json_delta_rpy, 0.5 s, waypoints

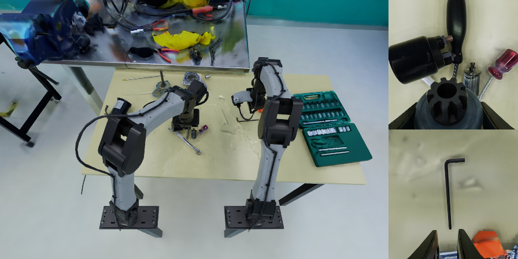R 436 -267 90, -1 2 -100, 99 10 -1, 18. L 357 22 102, 26 1 -97, -1 -100 -2, 49. Camera -119 -14 845, 51 0 -86, 0 -100 -1

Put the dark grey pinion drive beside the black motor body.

{"right": {"position": {"x": -10.2, "y": 33.5, "z": 1.3}, "rotation": {"roll": -0.4, "pitch": 0.8, "yaw": -27.8}, "grip": 0.19}, "left": {"position": {"x": 4.8, "y": 83.4, "z": 3.1}, "rotation": {"roll": -0.2, "pitch": 0.2, "yaw": 6.5}, "grip": 0.05}}
